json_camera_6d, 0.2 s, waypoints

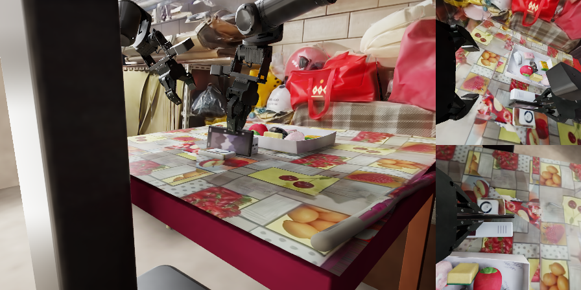R 48 -47 822, -23 95 21, 65 -1 76, 14. L -102 -162 981, 53 76 37, -38 60 -70, 96. Camera 203, 0 -98 -21
{"right": {"position": [0.048, -0.047, 0.822], "rotation": [-0.721, -0.312, 0.619, 0.653, -0.006, 0.757], "gripper": 0.014}, "left": {"position": [-0.102, -0.162, 0.981], "rotation": [0.757, -0.231, -0.611, -0.381, 0.603, -0.700], "gripper": 0.096}}

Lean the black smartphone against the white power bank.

{"right": {"position": [0.051, -0.046, 0.825], "rotation": [-0.712, -0.314, 0.628, 0.643, 0.068, 0.763], "gripper": 0.000}, "left": {"position": [-0.102, -0.162, 0.981], "rotation": [0.757, -0.233, -0.611, -0.381, 0.603, -0.701], "gripper": 0.096}}
